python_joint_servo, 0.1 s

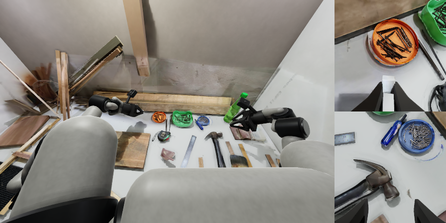R joints 26 28 36 -147 -23 42 -99, 421 -273 152, 37 52 -77, 82 -58 1, 41. L joints -2 48 3 -116 38 58 -38, 533 219 114, 42 -60 -68, -56 -76 33, 10. Torso joints 635. Base. Camera 65 62 600, 70 0 -72, 0 -100 0
right.servo_j([0.450, 0.484, 0.627, -2.570, -0.396, 0.739, -1.724])
right.gripper.move(0.041)
left.servo_j([-0.029, 0.836, 0.048, -2.030, 0.669, 1.010, -0.662])
left.gripper.move(0.010)
torso.move(0.635)
base.move(0.000, 0.000, 0.000)

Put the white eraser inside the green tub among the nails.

right.gripper.move(0.042)
left.servo_j([-0.175, 0.735, -0.140, -1.947, 0.622, 1.037, -0.634])
left.gripper.move(0.005)
